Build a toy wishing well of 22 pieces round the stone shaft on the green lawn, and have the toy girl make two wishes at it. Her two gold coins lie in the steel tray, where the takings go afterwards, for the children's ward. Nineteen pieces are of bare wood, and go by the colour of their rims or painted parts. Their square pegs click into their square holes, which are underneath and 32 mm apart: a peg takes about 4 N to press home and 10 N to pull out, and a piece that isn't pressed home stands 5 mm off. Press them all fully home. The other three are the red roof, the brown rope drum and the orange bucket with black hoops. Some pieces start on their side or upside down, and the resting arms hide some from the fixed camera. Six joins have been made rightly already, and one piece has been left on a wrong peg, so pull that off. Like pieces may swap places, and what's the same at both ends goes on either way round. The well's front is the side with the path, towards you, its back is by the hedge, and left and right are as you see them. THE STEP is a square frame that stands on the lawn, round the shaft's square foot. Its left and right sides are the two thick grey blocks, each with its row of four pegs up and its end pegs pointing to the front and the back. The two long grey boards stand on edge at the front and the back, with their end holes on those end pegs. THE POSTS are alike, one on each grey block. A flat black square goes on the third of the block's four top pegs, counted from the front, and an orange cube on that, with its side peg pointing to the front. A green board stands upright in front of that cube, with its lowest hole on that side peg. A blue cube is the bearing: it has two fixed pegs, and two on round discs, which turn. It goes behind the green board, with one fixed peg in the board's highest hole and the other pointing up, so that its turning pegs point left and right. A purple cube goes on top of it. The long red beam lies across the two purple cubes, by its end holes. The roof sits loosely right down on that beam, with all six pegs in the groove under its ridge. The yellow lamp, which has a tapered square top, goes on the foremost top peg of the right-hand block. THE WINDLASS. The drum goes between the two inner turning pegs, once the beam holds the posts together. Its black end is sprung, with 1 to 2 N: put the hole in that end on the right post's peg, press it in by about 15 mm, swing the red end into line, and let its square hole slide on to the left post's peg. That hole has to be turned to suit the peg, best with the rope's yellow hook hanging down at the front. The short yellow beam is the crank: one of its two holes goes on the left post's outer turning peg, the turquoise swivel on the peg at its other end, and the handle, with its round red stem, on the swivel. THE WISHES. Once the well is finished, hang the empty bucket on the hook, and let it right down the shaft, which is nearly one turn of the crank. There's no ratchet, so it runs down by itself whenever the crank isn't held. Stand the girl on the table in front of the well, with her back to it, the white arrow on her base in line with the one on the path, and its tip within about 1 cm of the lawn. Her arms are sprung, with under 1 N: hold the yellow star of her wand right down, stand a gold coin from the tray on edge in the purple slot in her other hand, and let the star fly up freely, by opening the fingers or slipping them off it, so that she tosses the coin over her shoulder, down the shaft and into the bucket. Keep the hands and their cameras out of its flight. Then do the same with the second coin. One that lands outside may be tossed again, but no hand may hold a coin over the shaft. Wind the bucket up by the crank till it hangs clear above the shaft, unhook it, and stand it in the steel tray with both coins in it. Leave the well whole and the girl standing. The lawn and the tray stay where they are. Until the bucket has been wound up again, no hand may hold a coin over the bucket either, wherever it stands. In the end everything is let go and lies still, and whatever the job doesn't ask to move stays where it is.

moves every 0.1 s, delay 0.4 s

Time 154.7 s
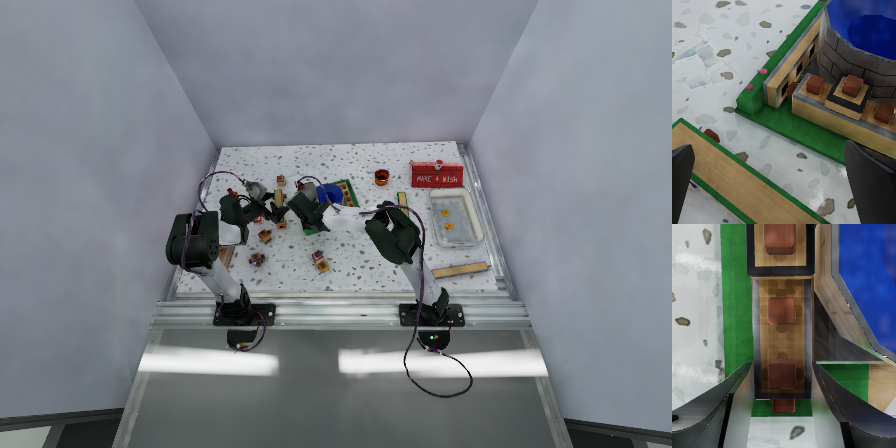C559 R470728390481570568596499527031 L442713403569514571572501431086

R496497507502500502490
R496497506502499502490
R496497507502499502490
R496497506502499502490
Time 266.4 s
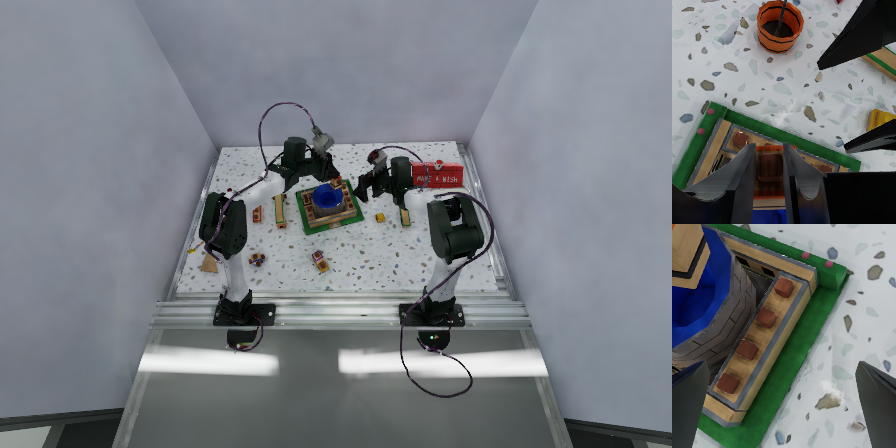C559 R518710414430538560569516570085 L498693418580538547555486417013

R494508490497497502500 L503524504504508497490
R494507491498497502500 L502516502502505497490
R496505494499498502500 L501507503502504497490
R497501497 L503501501503504497490
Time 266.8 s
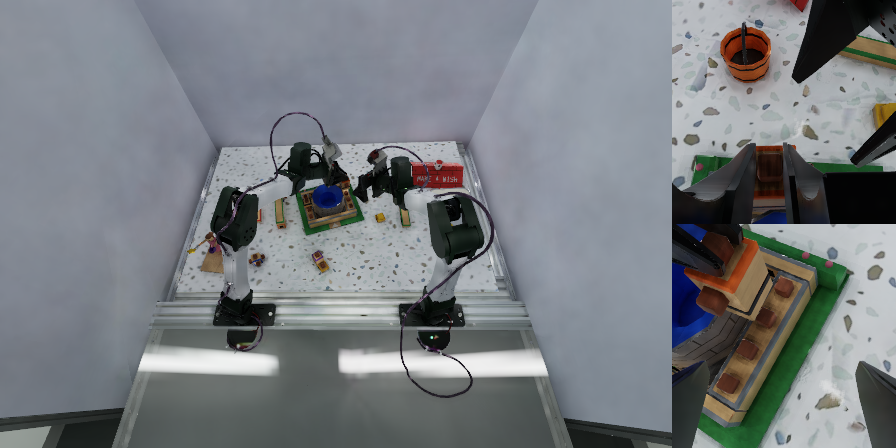C559 R518710414430538560569516570085 L505700418591527532533501406013

L504500500503504497490
L504501500502504497490
L504501500502504497490
L504502499502504498490
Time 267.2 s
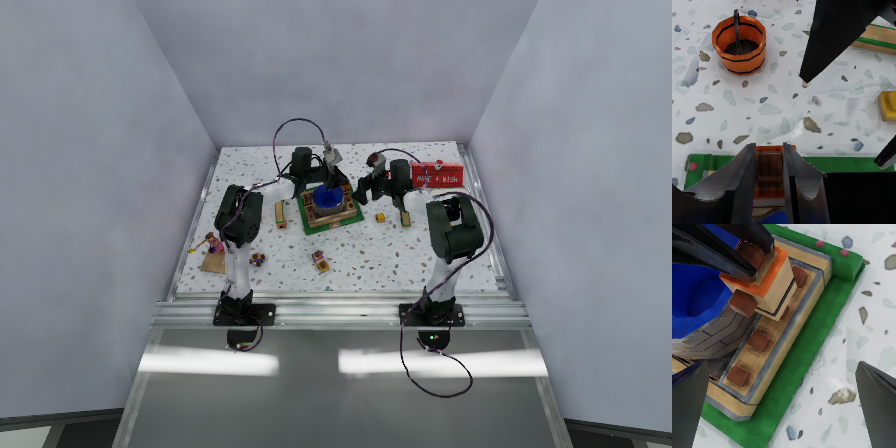C559 R516712412428539558568519571085 L505705419592527530530501405013

L504502500502504498490
L504502500502504498490
L504502500502504498490
L504502499501504498490
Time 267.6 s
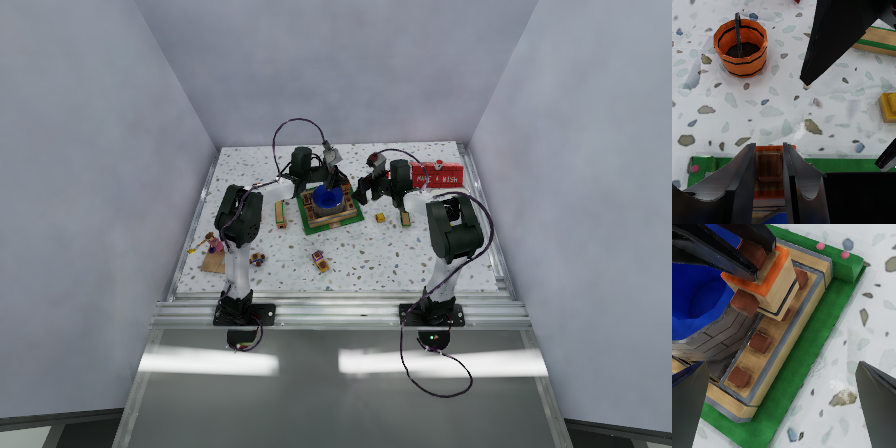C559 R516712412428538558568519571085 L505704419592526530530502405013

L504502499501503498490
L504502499501503498490
L504502499501504498490
L504502499501504498490
L504502499501503498490
L504502499501503498490
L504502500501503498490
L504502499501503498490
L504502499501504498490
L504502499501504498490
L504502499501504498490
L504502499501503498490
L504502499501504498490
L504502500501503498490
L504502500501503498490
L503501501502502498490
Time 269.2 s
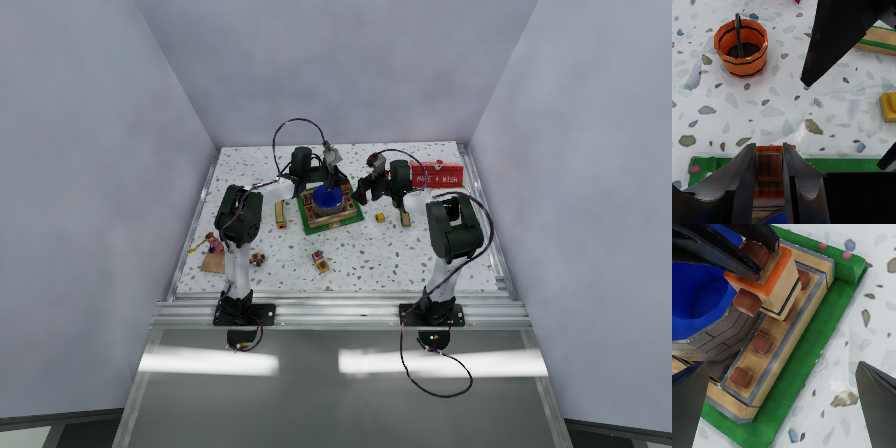C559 R516712412428538558567519572085 L505704419592526529530502405013

L503500501502502498490
L503500501502502498490
L503501500501502498490
L503501500501502498490
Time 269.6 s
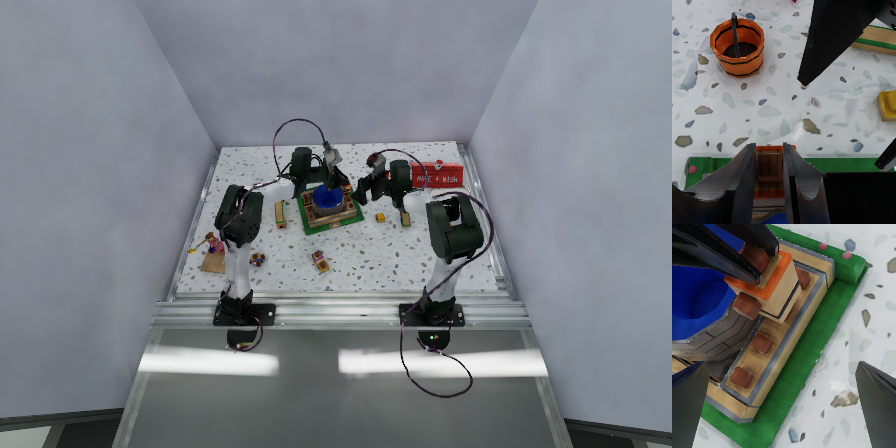C559 R516712412428538558567519572085 L505705419592526529529502404013

L503501500501502498490
L503502500501502498490
L503502500
L502502500
L503503499
L502503499
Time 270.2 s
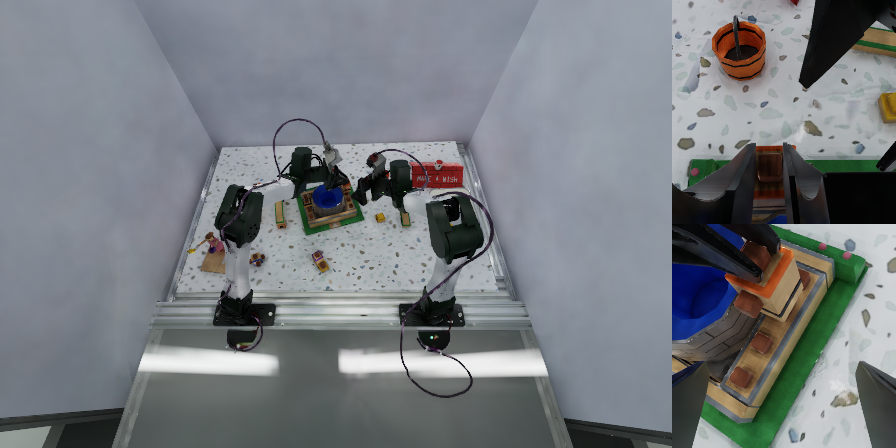C559 R516712412428538558567519572085 L505704419592525529529503404013

L502503499
L502503500
L503502500
L503502500
L503502500
L503502500
L503502500
L502502500
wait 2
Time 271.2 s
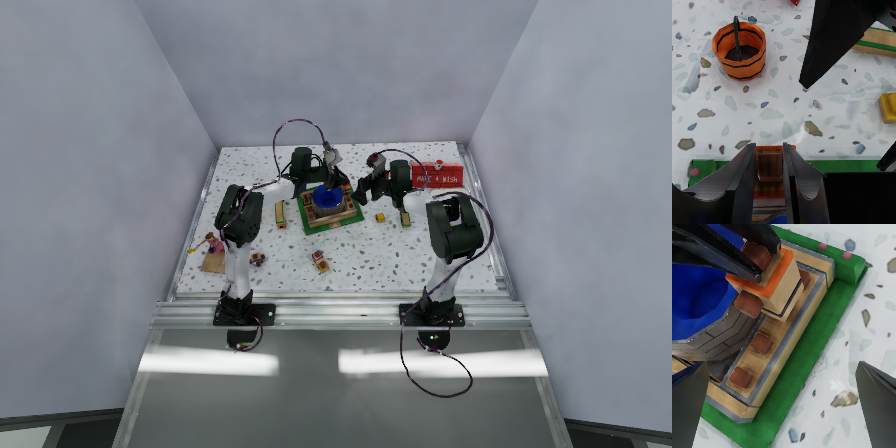C559 R516712412428538558567519572085 L505704419592525529529503404013

L500497500
L500498500
hold
hold
